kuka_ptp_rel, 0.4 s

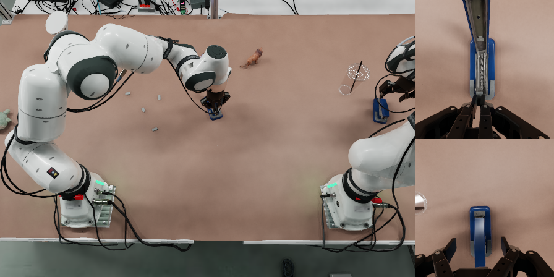R joints -14 8 -18 -142 6 150 -24, 398 -778 83, 0 0 -100, -22 -98 0, 80. L joints -40 34 -17 -106 13 138 -83, 356 2 59, -5 -1 -100, 32 -95 0, 10. Camera -286 19 1137, 42 1 -91, 1 -100 -1

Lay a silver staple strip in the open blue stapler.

L: PTP_REL {A1 -0.03, A2 0.02, A3 0.05, A4 0.02, A5 -0.04, A6 0.05, A7 0.05}
L: GRIP(0.0)
